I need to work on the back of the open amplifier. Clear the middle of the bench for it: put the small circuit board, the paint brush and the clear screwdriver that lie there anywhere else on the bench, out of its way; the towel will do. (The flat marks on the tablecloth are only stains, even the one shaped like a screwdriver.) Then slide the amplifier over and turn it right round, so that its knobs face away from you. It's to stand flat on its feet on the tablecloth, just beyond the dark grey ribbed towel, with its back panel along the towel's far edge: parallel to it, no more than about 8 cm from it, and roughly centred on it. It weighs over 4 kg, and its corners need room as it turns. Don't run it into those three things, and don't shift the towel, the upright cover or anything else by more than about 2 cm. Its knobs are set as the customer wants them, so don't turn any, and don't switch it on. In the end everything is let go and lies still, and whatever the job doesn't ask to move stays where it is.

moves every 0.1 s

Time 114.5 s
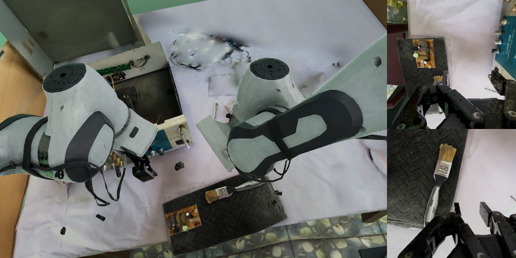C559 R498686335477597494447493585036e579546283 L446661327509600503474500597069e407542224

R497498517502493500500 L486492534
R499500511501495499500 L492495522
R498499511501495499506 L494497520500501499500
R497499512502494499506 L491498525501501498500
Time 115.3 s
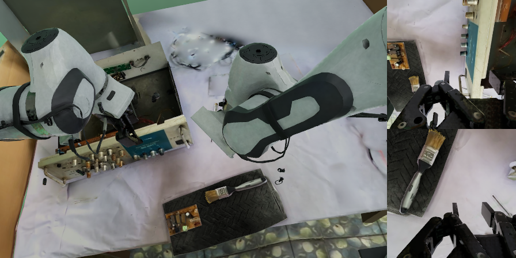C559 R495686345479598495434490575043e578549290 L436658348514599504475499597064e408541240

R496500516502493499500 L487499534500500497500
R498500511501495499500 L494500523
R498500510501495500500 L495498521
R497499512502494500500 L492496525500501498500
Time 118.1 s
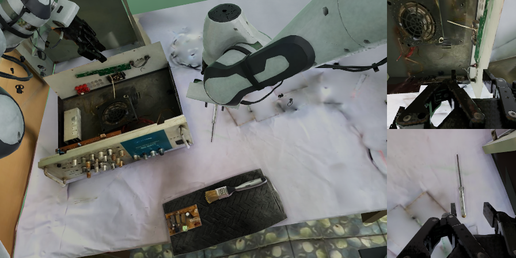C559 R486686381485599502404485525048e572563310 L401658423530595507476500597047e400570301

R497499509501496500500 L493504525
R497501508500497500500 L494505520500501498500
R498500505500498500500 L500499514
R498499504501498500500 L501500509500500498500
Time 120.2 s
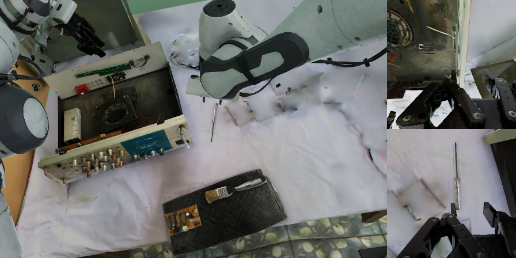C559 R485686386485599503403485518048e571565313 L396665434533594507476501597047e396587312

L503498500
L502498500
L502498500
L502498500
L502498500
L502498500
L502499500
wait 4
R500510499500499500500
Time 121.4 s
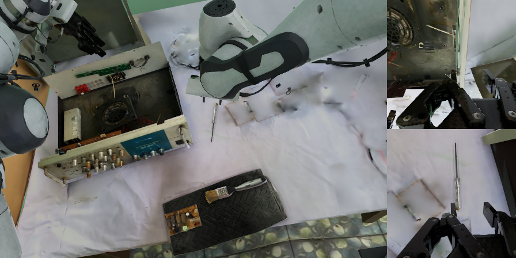C559 R485686386486599503403485518048e571566313 L396664434533594507476501597047e396587312

R500519498500498500500
R499532499500497501492
R500536500500497500492
R500523501500499500494
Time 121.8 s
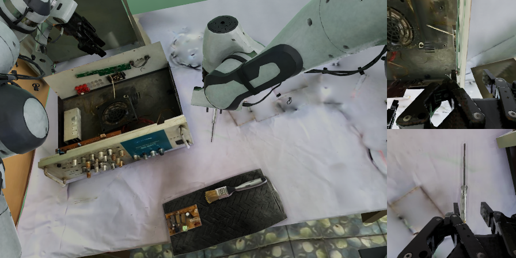C559 R485698384485599501402485514039e569570317 L396664434533594507476501597047e396587312

R499514502
R499512502
R500516501
R499513502
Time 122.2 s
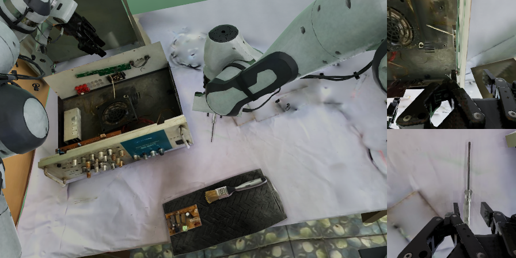C559 R485704384485599501402485514039e568573319 L396664434533594507476501597047e396587312

R500507503
R500506502
R499506502501500499460
R499504502501500500460
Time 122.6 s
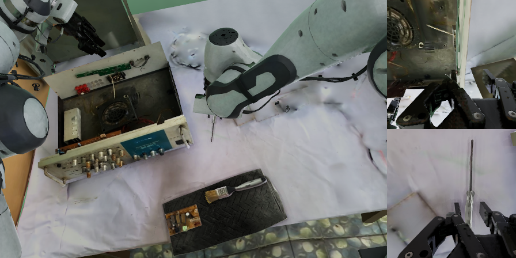C559 R485706384485599501402485514031e567574320 L396664434533594507476501597047e396587312

R500501502501500500463
R501501502500500500473
R500501501500500500483
R500501501500500500486
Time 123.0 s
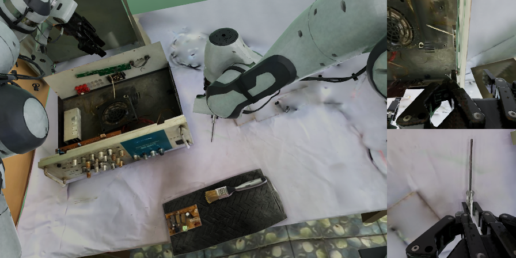C559 R485706385485599502402485514013e568574319 L396664434533594507476501597047e396587312

R500501501500500500486
R500501500500500500486
R500490500
R500478501
R501465500
R501461498
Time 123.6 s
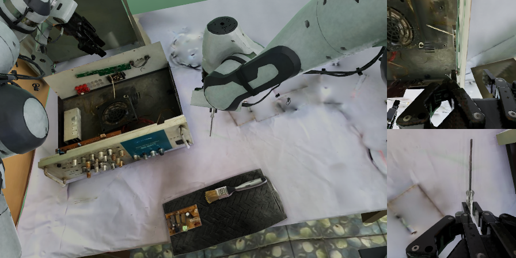C559 R485696385484599502402484514013e569570317 L396664434533594507476501597047e396587312

R501478498
R501495498
R501506500
R500502501
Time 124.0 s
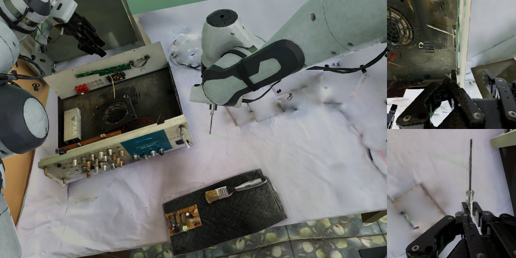C559 R485693385485599501402484514013e570568315 L396664434533594507476501597047e396587312

R500499501
hold
hold
hold
R502500491500504499490
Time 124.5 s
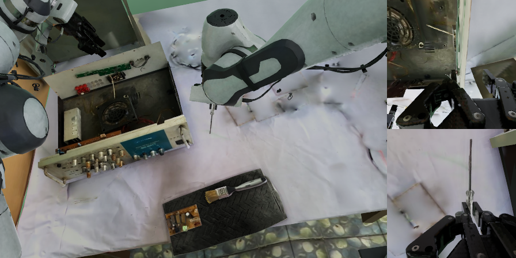C559 R485692384485599501402485515013e570567314 L396664434533594507476501597047e396587312

R504500481500508499490
R507498470501512500490
R509498467501515500490
R508499475501512500490
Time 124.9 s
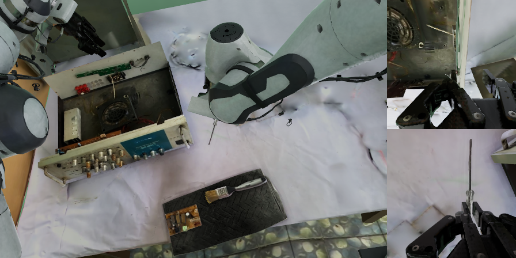C559 R488692373486599504406485532013e571561307 L396664434533594507476501597047e396587312

R506499475501512500490
R507499471500514500490
R508499472500511500490
R507498473501512500490
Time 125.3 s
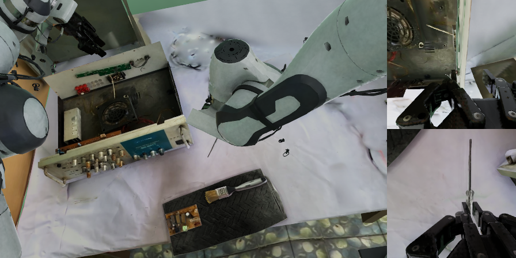C559 R491692362487599506414486548013e571556299 L396664434533594507476501597047e396587312

R509499472501515500490
R507500472501511500490
R506498472501511500490
R509499474500515500490
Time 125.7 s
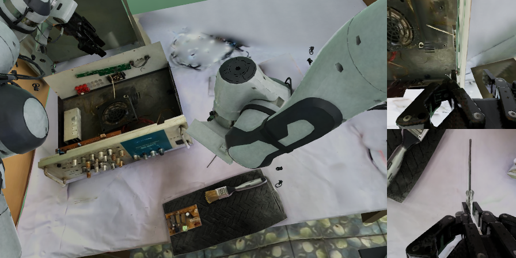C559 R495692350489599509425486564013e572552292 L396664434533594507476501597047e396587312

R507500474501512500490
R507498472501511500490
R509498472501514500490
R508499474501512500490
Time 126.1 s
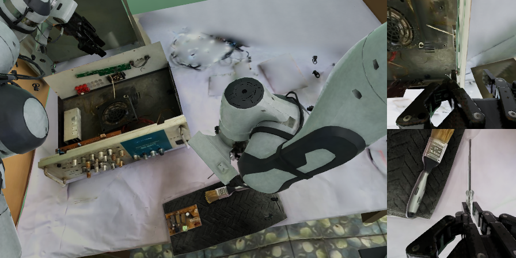C559 R498691338491599511438486577013e573548284 L396664434533594507476501597047e396587312

R506498472501512500490
R508499472500514500490
R507499474501511500490
R507499472501512500490
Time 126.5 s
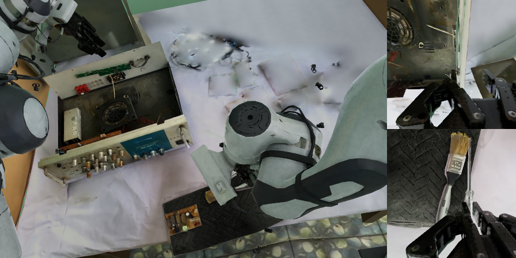C559 R501691327493599513454485587013e576546278 L396664434533594507476501597047e396587312

R508500471501515500490
R507501473500511500490
R507503475501509500490
R507508477500509500490
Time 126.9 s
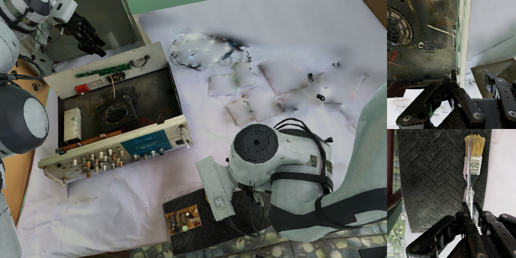C559 R505693316495599514469485594013e578544273 L396664434533594507476501597047e396587312

R505509475500507500490
R502504484500504501490
R502506493
R502510494
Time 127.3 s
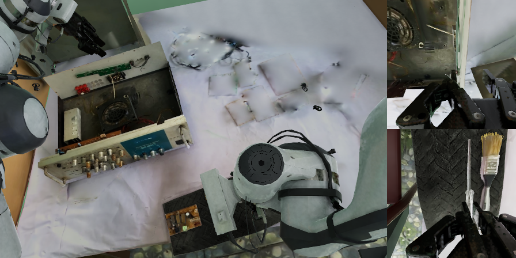C559 R507696309496599514474485595013e578544273 L396664434533594507476501597047e396587312

R501512493
R500509496
R500506497
R500504498
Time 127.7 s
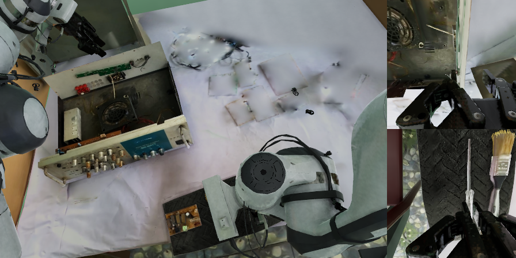C559 R507699308496599514474485595013e575545275 L396664434533594507476501597047e396587312

R500505499
R500506500
R499508500
R498505501
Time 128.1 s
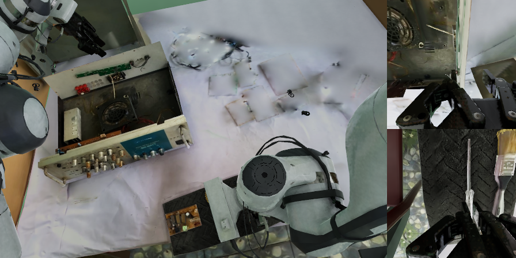C559 R507702307496599514474486595013e573546276 L396664434533594507476501597047e396587312

R498502500501500500518
R499500500501500500518
R499500500500500500518
R500500501500501500509
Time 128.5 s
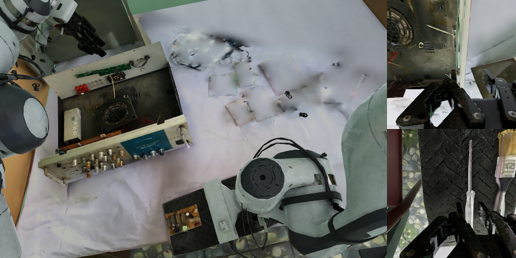C559 R507702307496599514474485595031e572546276 L396664434533594507476501597047e396587312

hold
hold
hold
hold
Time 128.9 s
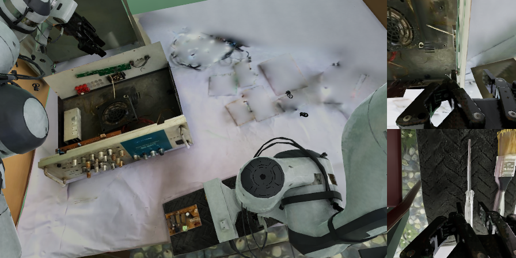C559 R507702307496599514474485595030e572546276 L396664434533594507476501597047e396587312

hold
hold
R499487500
R499474501
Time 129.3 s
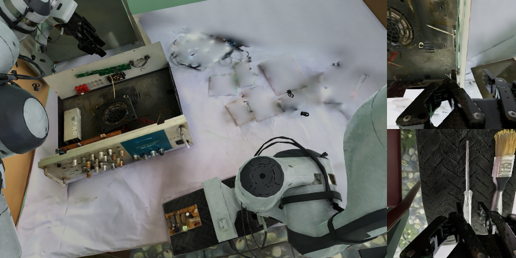C559 R507699308496599515474485595030e575546274 L396664434533594507476501597047e396587312

R494456503499500501500
R490450505497500502500
R480451510496499502505
R473455513496499502505
